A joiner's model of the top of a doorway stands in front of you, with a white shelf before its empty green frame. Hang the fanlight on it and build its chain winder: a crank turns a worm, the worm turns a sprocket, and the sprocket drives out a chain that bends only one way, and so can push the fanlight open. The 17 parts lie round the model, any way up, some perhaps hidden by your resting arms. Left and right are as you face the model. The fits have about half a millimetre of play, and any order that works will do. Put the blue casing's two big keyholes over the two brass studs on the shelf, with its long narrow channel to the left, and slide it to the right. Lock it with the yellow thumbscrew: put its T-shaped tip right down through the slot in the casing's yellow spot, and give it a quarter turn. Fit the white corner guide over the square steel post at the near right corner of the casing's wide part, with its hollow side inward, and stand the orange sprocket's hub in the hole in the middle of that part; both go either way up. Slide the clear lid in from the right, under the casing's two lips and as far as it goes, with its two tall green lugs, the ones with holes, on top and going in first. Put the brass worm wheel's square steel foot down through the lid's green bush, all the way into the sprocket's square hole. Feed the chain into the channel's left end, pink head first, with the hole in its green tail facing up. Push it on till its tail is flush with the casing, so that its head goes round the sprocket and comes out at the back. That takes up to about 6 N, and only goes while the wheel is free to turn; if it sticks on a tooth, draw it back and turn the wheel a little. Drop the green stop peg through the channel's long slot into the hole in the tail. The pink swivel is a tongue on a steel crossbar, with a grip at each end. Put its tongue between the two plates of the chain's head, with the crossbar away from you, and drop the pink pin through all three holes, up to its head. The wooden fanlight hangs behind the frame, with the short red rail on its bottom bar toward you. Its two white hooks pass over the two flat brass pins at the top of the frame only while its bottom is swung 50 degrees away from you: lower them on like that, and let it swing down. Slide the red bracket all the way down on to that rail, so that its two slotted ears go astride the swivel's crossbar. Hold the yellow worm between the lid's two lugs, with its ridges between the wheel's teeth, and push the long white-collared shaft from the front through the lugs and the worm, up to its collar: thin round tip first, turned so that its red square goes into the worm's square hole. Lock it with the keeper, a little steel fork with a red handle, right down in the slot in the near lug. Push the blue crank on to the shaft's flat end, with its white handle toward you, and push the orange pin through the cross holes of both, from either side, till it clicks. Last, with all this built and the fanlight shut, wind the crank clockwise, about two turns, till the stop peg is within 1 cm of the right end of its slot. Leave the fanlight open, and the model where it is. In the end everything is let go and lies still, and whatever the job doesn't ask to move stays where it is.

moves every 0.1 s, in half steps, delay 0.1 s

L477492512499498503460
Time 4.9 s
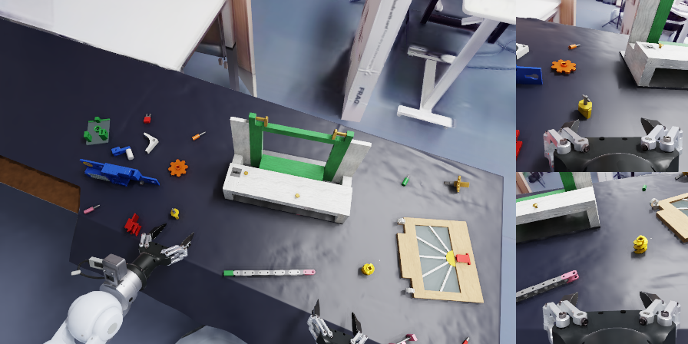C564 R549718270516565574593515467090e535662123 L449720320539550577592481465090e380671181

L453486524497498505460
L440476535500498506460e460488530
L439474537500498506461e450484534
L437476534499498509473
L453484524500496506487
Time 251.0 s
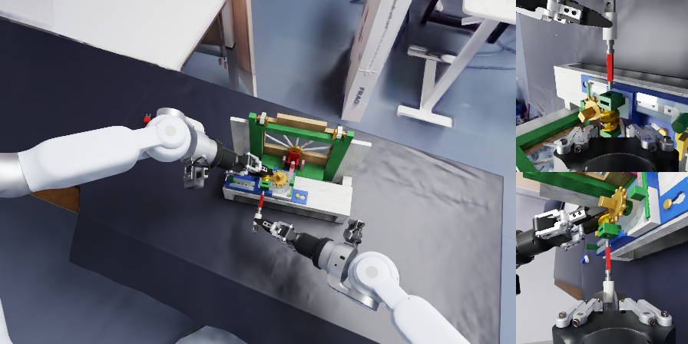C564 R500696318424540551541591490016e606644206 L509698348570571504429569515028e380616302

R503498514
R504498511499500503490
R504496513
R503496516
R503496514
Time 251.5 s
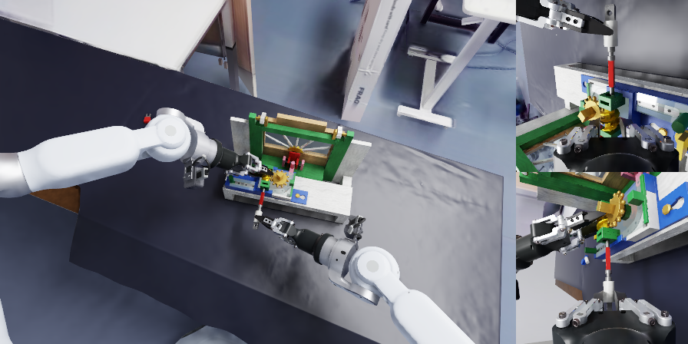C564 R500696320423540550540591489016e606644208 L509698348570571504429569515028e380616302

R503498509
R503498508e502488512
R503498508e502486512
R501500504
R499500504
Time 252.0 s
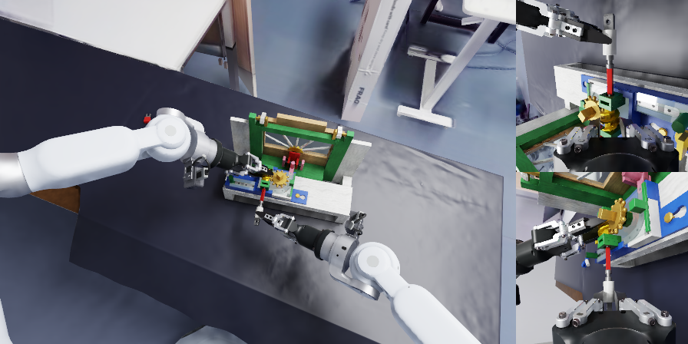C564 R501696322423540550540591490016e606643210 L509698348570571504429569515028e380616302

R499498504
R501498508
R501498510
R503498514
R505500515
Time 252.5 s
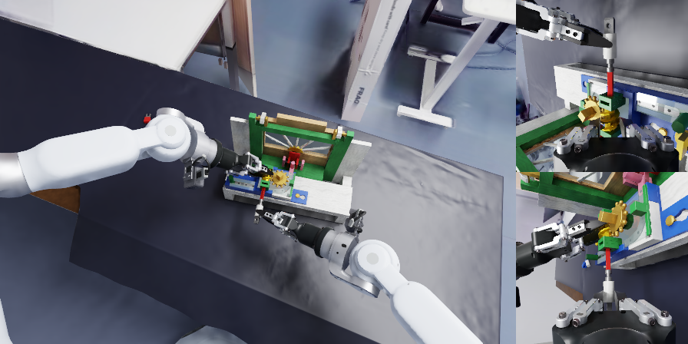C564 R501696324423540550540591490016e605643211 L509698348570571504429569515028e380616302

R505500515
R505500515e499490517
R506500517e500488519
R503500514
R503500514
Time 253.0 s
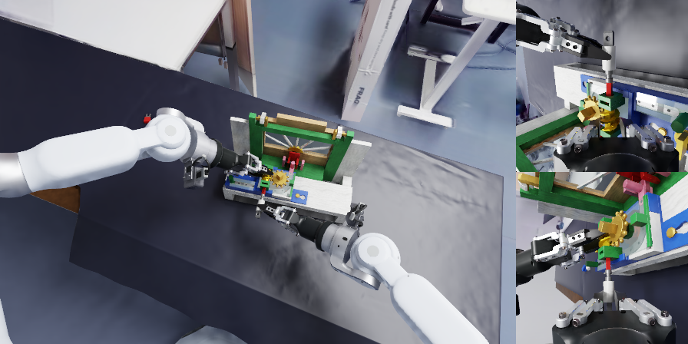C564 R502696327423540550540591490016e605642214 L509698349570571504429569515028e380616302

R503500514
R503500509
hold
hold
hold
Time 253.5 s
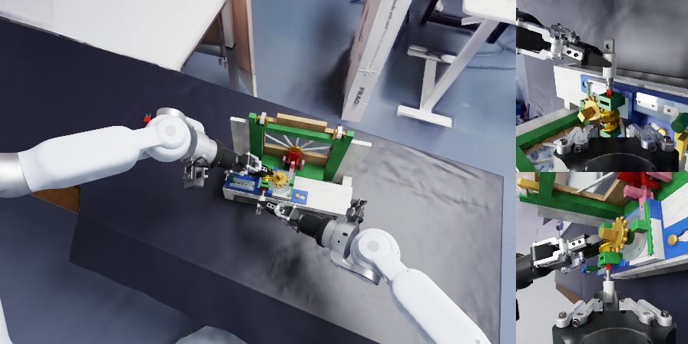C564 R502696329423540550540591490016e605642215 L509698348570571504429569515028e380616302

R503500508 L500500500500500500514
R504500511 L500500500500500500505
R503500509
R504500511
R505500515
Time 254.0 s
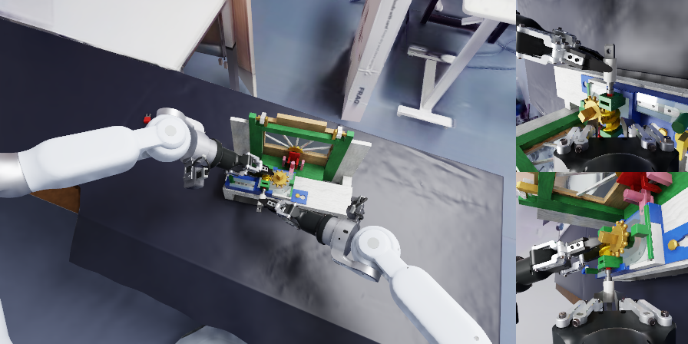C564 R502696331423540550540591490016e604642217 L509698348570571504429569515033e380616302

R504500513
R506500511e500486513
R506500513e501484515
R500500500500500500490
hold
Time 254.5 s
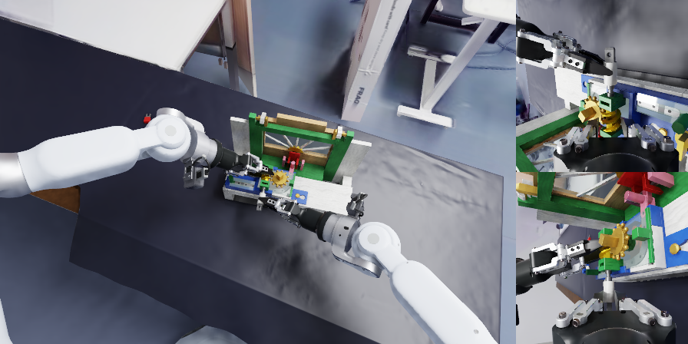C564 R502696332422539549540591490016e604641219 L509698348570571504429569515033e380616302

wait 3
R503498503
R504496505
R504498505
R503498503
hold
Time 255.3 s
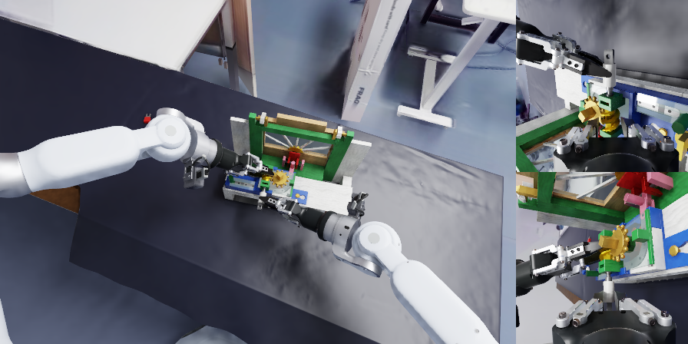C564 R503696332422539549540591489016e604641219 L509698348570571504429569515033e380616302

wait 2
R502498506
R502500512
R503500514
R503500514
R502500512
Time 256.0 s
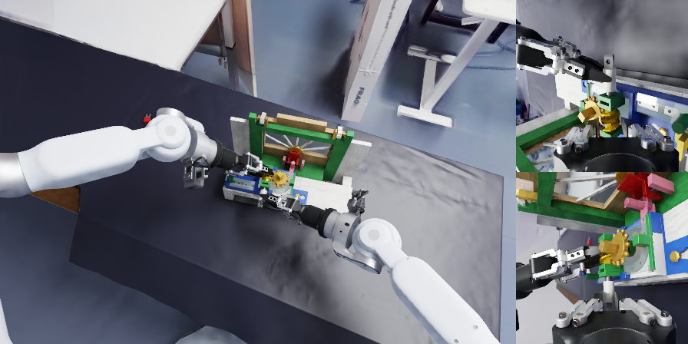C564 R503696334422539549540591490016e604640220 L509698348570571504429569515033e380616302

R501500510e500488513
R500500506e502484512
R500500506
R501500504
R501500504
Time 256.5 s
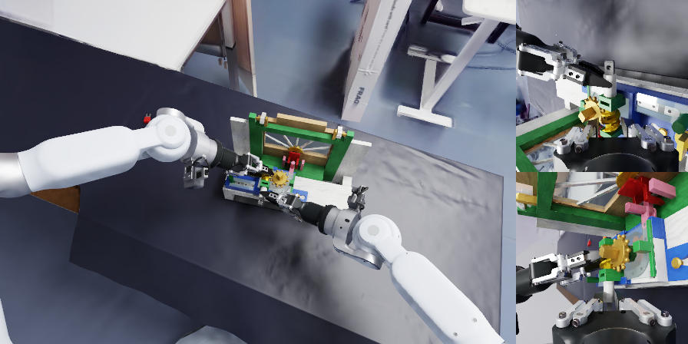C564 R503696336422539549540591490016e604639222 L509698348570571504429569515033e380616302

R501500504
R501500504
R501500504
R501500504
R501500504
R501500504
R501500504500502500514 L491490499
R501500504500500500509 L480480498
R500500500500500500506 L466466501
R496500495 L460460499
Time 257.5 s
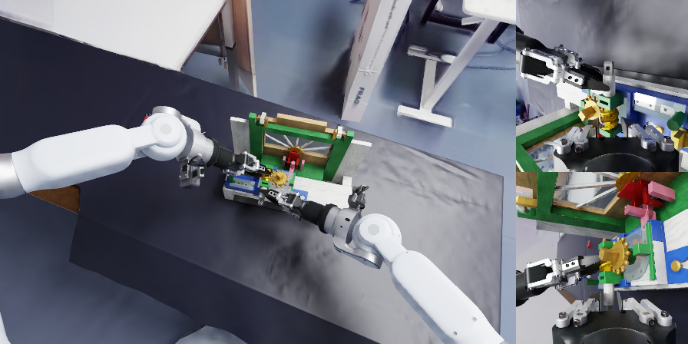C564 R504696336422539549540591489024e604638222 L506696348570571504429569515033e377615300

R515490482 L431484527509494508500
R537484473e518470471 L406510553516488518500
R547478471506496492500e521462463 L391526564518484523500
R544478466511492484500 L390530567518486523500
R542478467526486470500 L388532567518486523500
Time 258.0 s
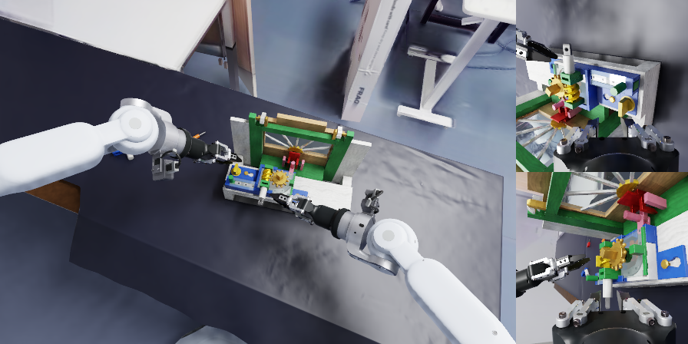C564 R511692332423541549544590493024e607633216 L484696359559579518419557516033e368612293

R542480467536482456500 L384532571518484523500
R538478468537480454500 L384532571518484523500e475516475
R535476467539480453500 L384532571520484523500e478520478
R537478466539480453500 L386534568520484523500
R536480463537480454500 L385534566518484523500
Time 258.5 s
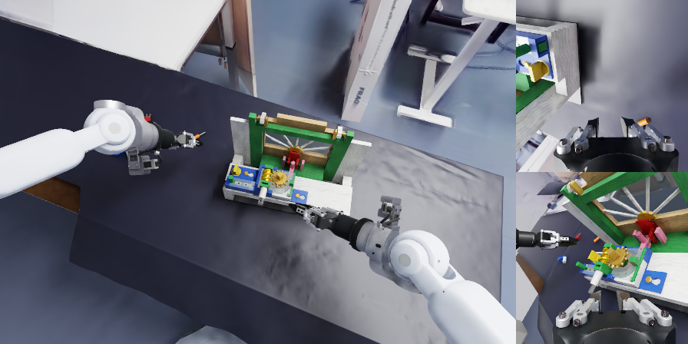C564 R523687324435554554574561529024e611625204 L455703378537584540407535514033e362614288

R537480466537480454500 L385536566517484524500
R537480464538480456500 L381538567518484523500
R530484469532484462500 L381538567518484523500e496522495
R525488473525488468500 L378540564517484524500e499526498
R514490480520490477500 L398532555515486520500
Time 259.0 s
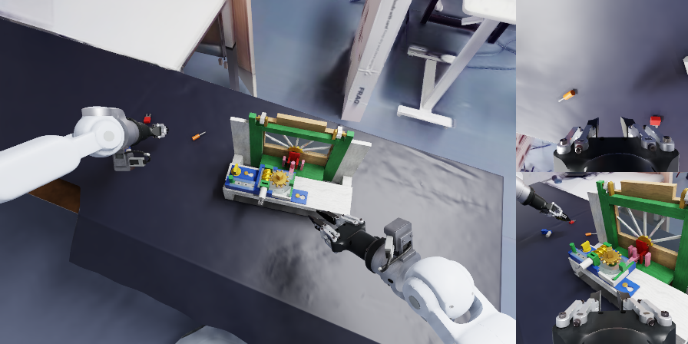C564 R533683317449558563583513555024e612619190 L425711396513581558401512505033e361616286

R511496484511492484500 L417526547514488516500
R503500491506496492500 L441522532508492512500
R501500496 L455520522505494509500
R499502496 L476510510504498505500
R501504497 L492508501
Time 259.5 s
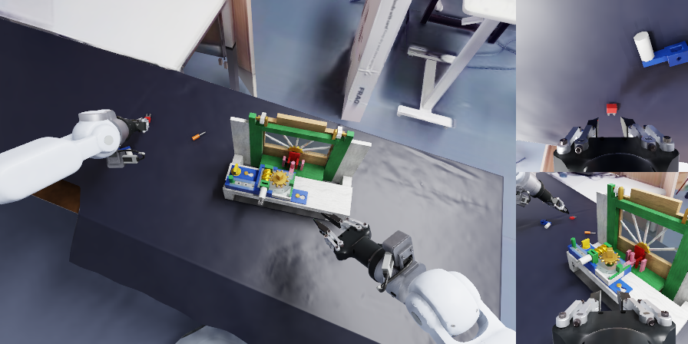C564 R535682314452557566581500559024e612618186 L409715406499575566400500498033e363619288

R501504497 L497504499
R501504497 L497504499
L497504499
L497504499
L497502499
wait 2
L498518513
L498530524
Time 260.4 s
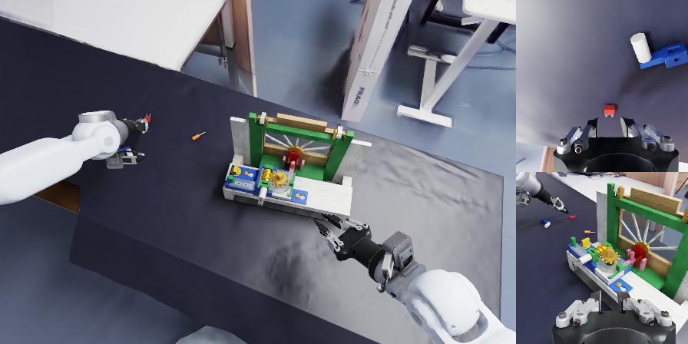C564 R535682314452558566581500559024e612618185 L408716406499575566400500498033e363620288

L496532525
L495524523
L496520518
L499516515
L498512511
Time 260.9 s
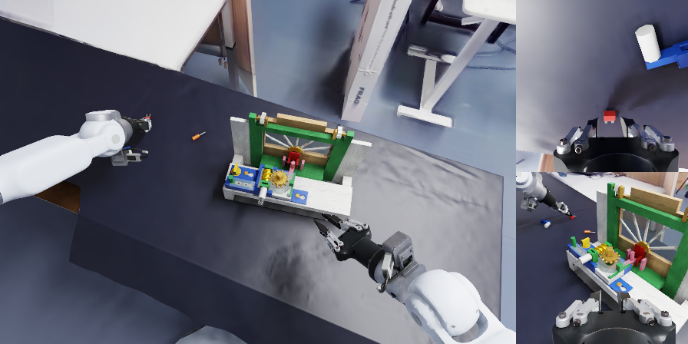C564 R535682314452558566581500559024e612618185 L408723411499575566400500498033e368623292

L499510509
L501512508
L501512510
L501512510
L500506506
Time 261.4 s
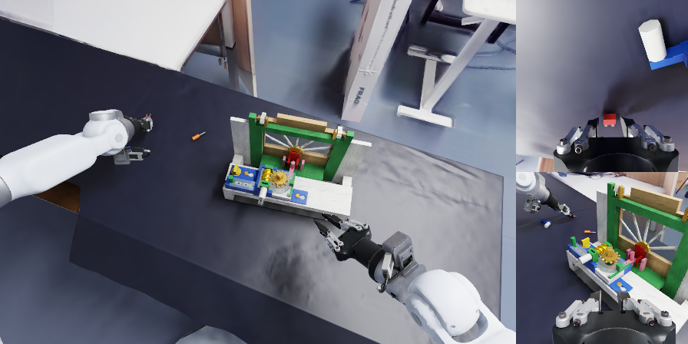C564 R535682314452558566581500559024e612618185 L407726414498575566400500498033e370624294

hold
hold
L503500501498500501476
L502500499498500501476
L500498500500500500485
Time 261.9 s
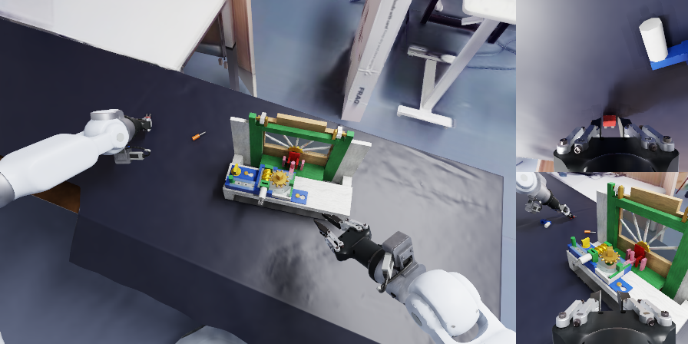C564 R535682314452558566581500559024e612618185 L407726414498575566400499498021e371624294

L500498500500500500492
L498498501500500500492
L501498502500500500492
L500500500
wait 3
L500484500
L500468500
L507452496499492492490
L518448490497484484490
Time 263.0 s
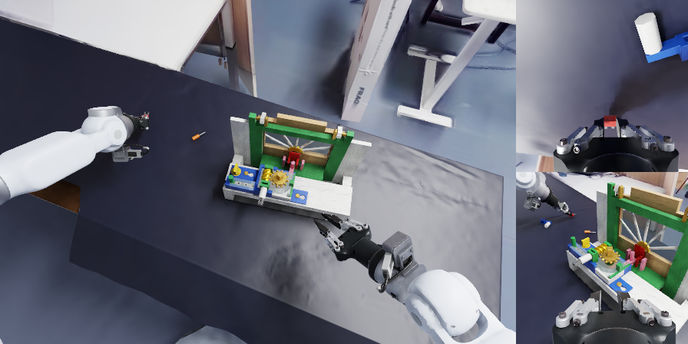C564 R535682314452558566581500559024e612618185 L407723414498576565400500497017e370623294

L536458482492470471490
L548470473488458460490
L552476472487454456490
L547480470487454456490
L546480468488454458490
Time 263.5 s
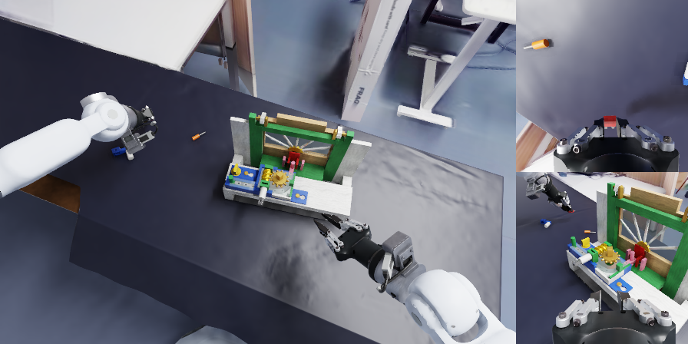C564 R535682314452558566581500559024e612618185 L416715407502582557412528462017e368622292

L546482468486454458490
L548482467487454456490e495522491
L546482468487452456490e492524488
L545484466485452456490
L548482467486454458490
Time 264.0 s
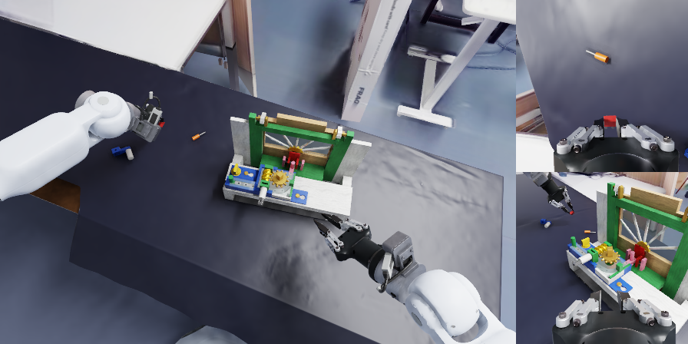C564 R535682314452558566581500559024e612618185 L428711398512586549455549425017e366626290

L546482468488454458490
L546482468487454456490
L544482466485454456490
L544482466486454458490
L545482466488454458490
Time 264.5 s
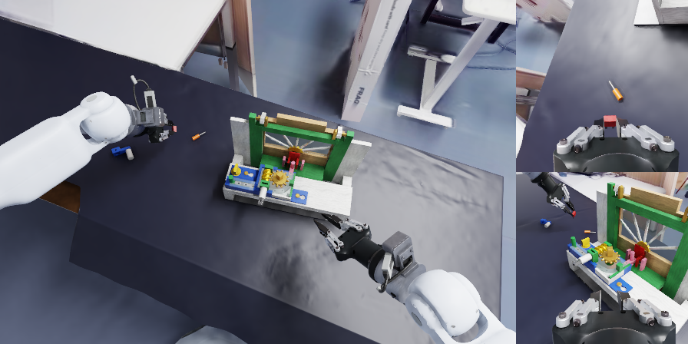C564 R535682314452558566581500559024e612618185 L441706389526585546513544411017e363628287

L545484466488454458490
L538484464485454463490
L541482459485452463490e491454497
L551478451489454466490e494486494
L564476445490460470490
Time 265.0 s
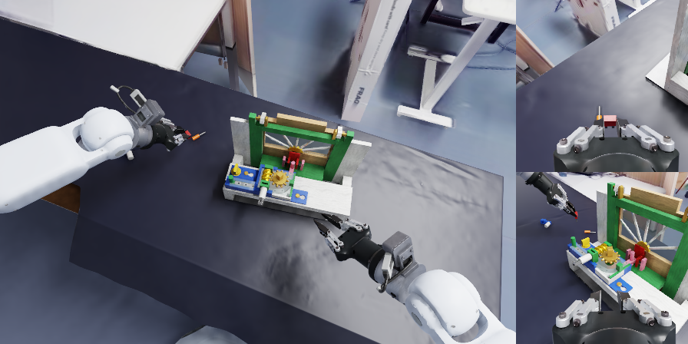C564 R535682314452558566581500559024e612618185 L453701381536578551563520425017e361621286

L579472440492466475490
L585470438493466479490
L600466426497470484490
L602464421496474489490
L614460413497478492490e579516566
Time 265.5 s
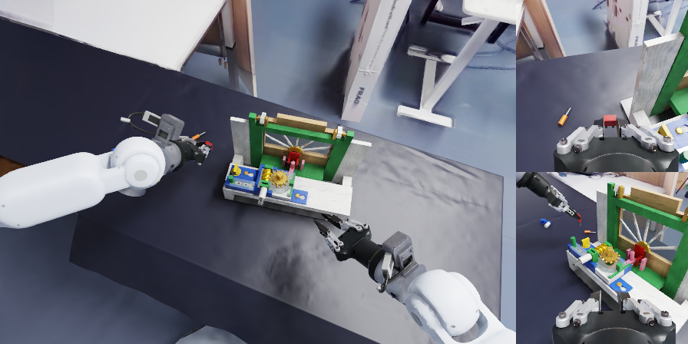C564 R535682314452558566581500559024e612618185 L472693367531574559588501452017e367625290

L614456417499478498490e606514576
L621454413500480500490
L619452416499480498490
L602462428499484498490
L581474445500486500490e624360549
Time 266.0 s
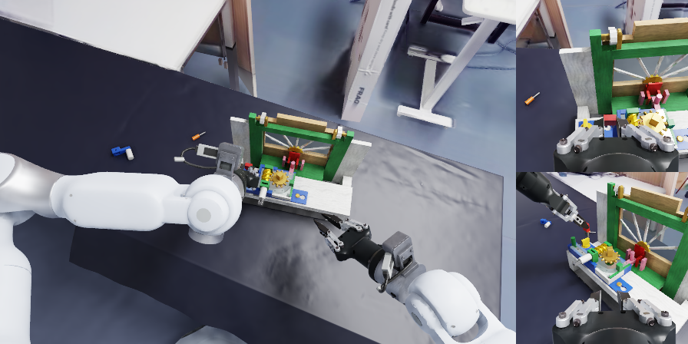C564 R535682314452558566581500559024e612618185 L500683345519575563596498473017e395627308

L532492483504492505490e573388524
L508504504
L493516504
L501512502e508466499
L502508499e508466499
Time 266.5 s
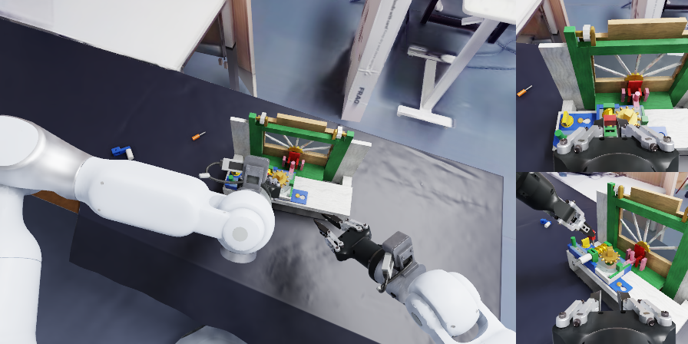C564 R535682314452558566581500559024e612618185 L507683341515575564597499478017e409610313

L499498504
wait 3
L500506500
L500512500497500499490
L500510500e508468497
L497512499e512456498
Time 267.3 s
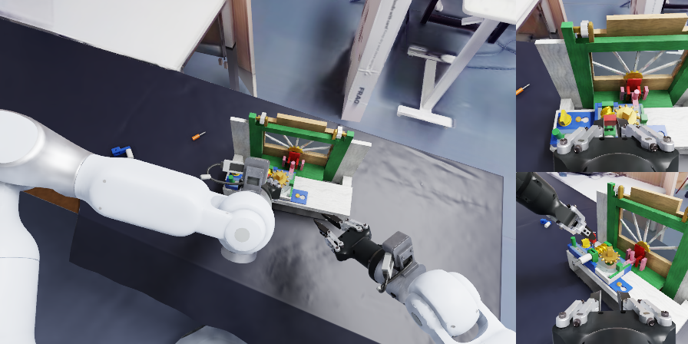C564 R535682314452558566581500559024e612618185 L507685340516576563597499478018e411606313

L499508504
L498510501
L500504500e511470496
L500504500e513462496
hold
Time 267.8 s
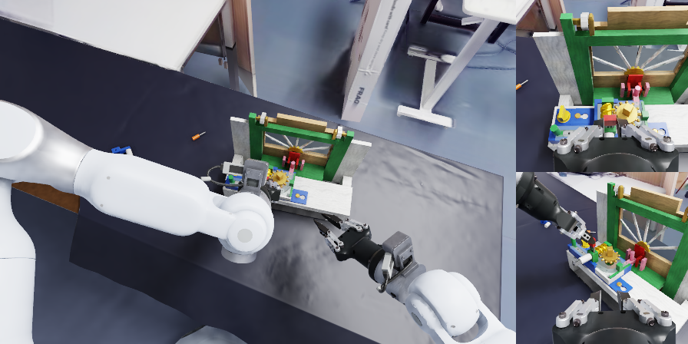C564 R535682314452558566581500559024e612618185 L507687341516576563597498478018e413599313

L498502501
hold
L502502499e511476496
Le511472496
L499500503
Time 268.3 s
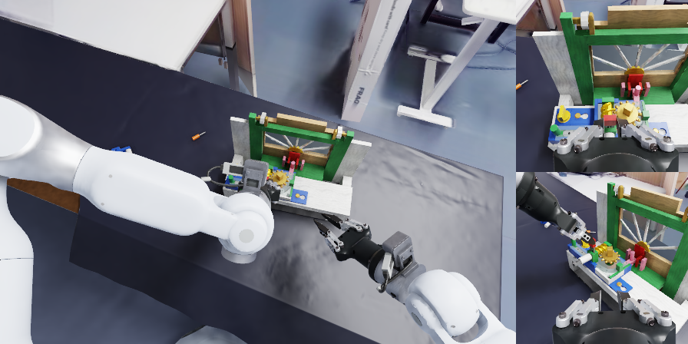C564 R535682314452558566581500559024e612618185 L507687341516576563597499478018e414594312

hold
L500504500
hold
L500504500e509482497
L500508500e511484496
L501510502
L501514502
